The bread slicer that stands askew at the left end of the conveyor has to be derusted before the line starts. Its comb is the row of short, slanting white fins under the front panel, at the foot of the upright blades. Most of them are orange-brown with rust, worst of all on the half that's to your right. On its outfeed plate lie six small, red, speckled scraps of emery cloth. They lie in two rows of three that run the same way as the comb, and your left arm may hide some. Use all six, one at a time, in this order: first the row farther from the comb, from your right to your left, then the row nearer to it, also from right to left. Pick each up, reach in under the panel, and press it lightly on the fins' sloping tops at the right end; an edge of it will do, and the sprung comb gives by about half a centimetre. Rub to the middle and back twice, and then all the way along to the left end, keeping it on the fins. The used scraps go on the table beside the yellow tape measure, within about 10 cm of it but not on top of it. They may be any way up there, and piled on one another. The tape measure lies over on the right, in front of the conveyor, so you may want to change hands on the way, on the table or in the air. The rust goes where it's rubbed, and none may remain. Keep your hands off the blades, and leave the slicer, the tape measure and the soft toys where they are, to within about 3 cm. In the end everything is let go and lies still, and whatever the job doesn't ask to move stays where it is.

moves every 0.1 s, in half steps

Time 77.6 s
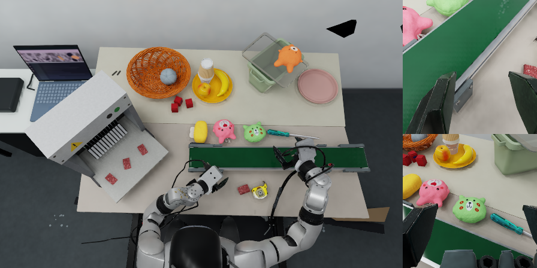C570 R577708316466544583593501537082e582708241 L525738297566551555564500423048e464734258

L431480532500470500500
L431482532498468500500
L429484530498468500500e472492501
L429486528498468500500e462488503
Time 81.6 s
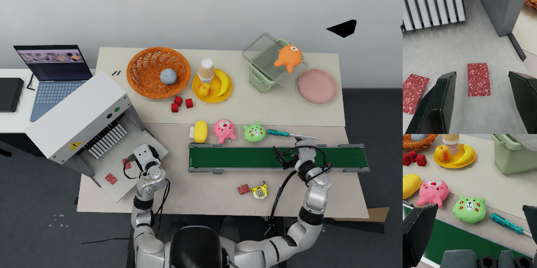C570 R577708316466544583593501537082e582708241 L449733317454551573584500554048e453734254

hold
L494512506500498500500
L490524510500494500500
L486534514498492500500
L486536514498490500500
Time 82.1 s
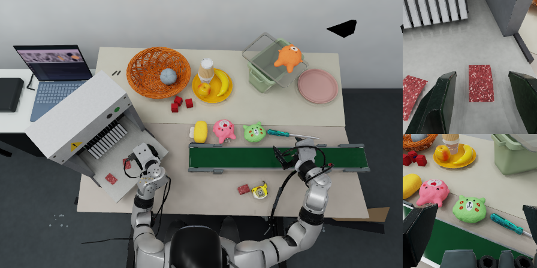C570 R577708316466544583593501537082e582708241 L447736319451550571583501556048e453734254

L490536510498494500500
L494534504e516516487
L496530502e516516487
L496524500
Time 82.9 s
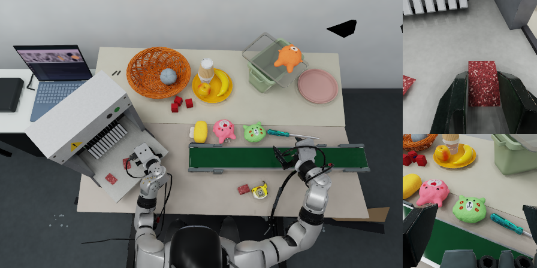C570 R577708316466544583593501537082e582708241 L446742321450549571582500558026e455736252

L500512494496500498475
L500512494496500500475
L500500494
L500488496
L496468502
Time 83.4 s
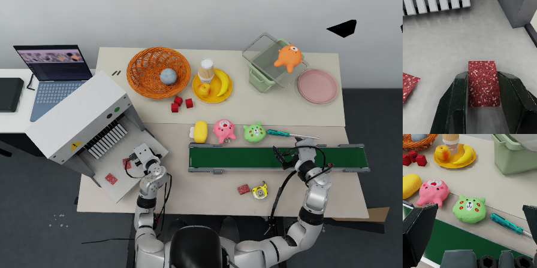C570 R577708316466544583593501537082e582708241 L446741320449551569581502558026e455736253

L494450512
L496458514e511484526
L496478508e512494514
L498490504
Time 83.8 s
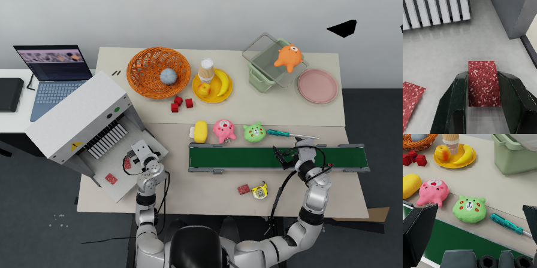C570 R577708316466544583593501537082e582708241 L445737321449552569582503558026e457734256

L498486506
L502486506
L502486506
L502488506
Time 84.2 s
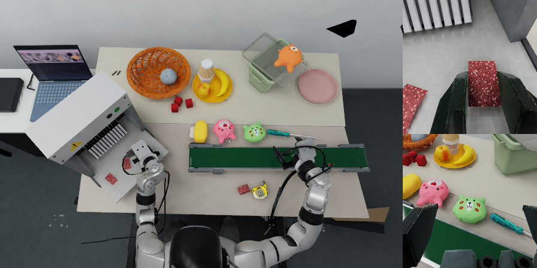C570 R577708316466544583593501537082e582708241 L445736322449551569581502558026e457734256

L502490504
L500494502
hold
hold
L480488515500490498490
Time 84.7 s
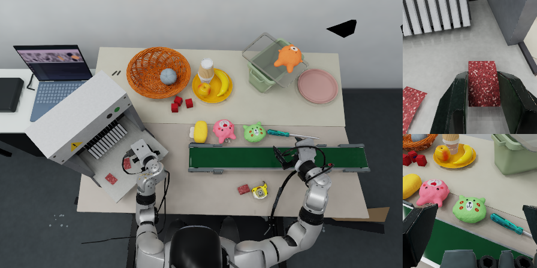C570 R577708316466544583593501537082e582708241 L445735322449550570581501558026e457733257

L463478527500482498490
L447484536498476500490
L441494538496476500490
L441502540496480500490
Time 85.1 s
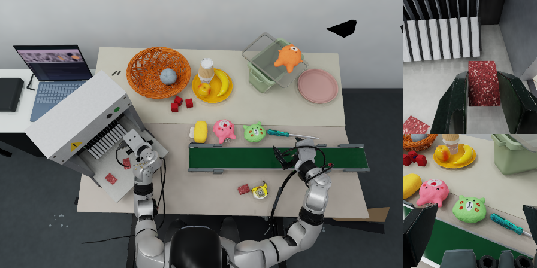C570 R577708316466544583593501537082e582708241 L437730329441550564574500568026e456726263

L443506542496484500490
L457518531496490502490
L471524519498494502490
L484524513
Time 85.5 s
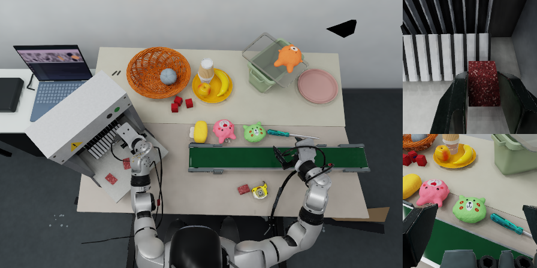C570 R577708316466544583593501537082e582708241 L430733335438551560570501572026e455722266

L488516512
L486508500
L482500491
L467498469
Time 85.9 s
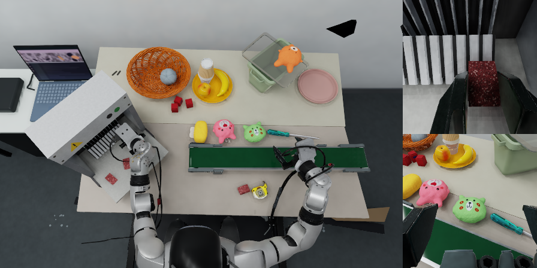C570 R577708316466544583593501537082e582708241 L428735335438550560570501572026e454722265

L454500453
L448500444
L450498444
L461496455e479516471
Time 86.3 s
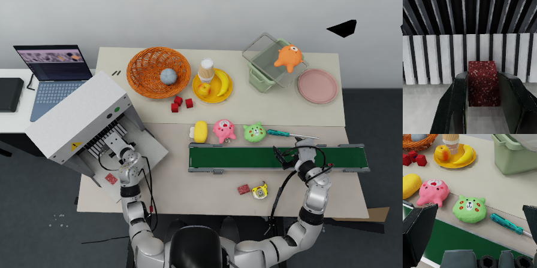C570 R577708316466544583593501537082e582708241 L419735326438550560570501572026e448726259

L473496467e489512480
L490500490
L502502506
L523504527
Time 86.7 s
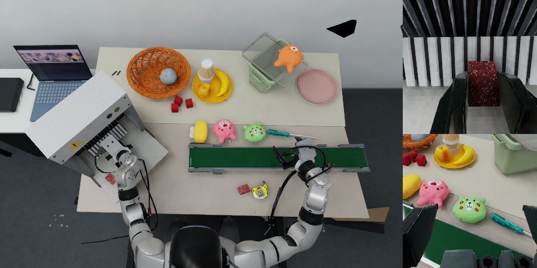C570 R577708316466544583593501537082e582708241 L419734325438550560569500572026e448726259

L539506543
L546508551
L546510551
L535510539
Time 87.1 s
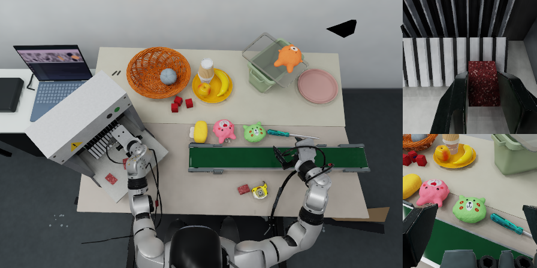C570 R577708316466544583593501537082e582708241 L427734334438550560569499572026e454723265

L525510527
L502506504
L490504488
L469502467
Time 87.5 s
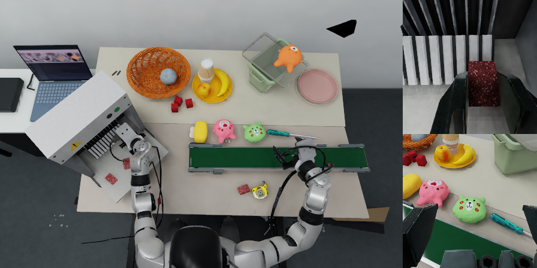C570 R577708316466544583593501537082e582708241 L428735335438550560570500572026e455722265

L454500451
L448498446
L452496446
L461498455
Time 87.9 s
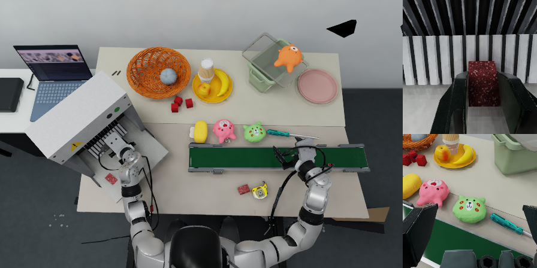C570 R577708316466544583593501537082e582708241 L419735326437550560569501572026e449726259

L471498467
L492500490
L506502506
L527504529
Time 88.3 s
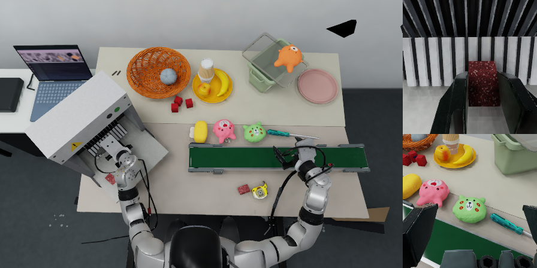C570 R577708316466544583593501537082e582708241 L419734325438550560569500572026e448727258

L541506545
L548508550
L546510551
L533510539
